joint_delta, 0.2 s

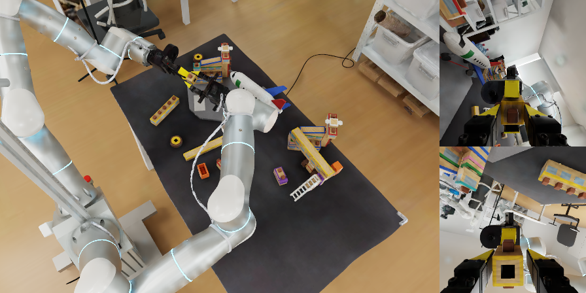R joints 6 -80 26 58 27 30 60, 607 226 196, -38 93 1, -87 -35 -34, 44. L joints 12 -20 5 125 -73 38 84, 602 244 195, 37 -93 0, -32 -13 94, 30. Camera 181 -611 1260, 28 41 -87, 83 -56 0

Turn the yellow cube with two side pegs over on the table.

R501501498501499504505503 L500500500500500500500470
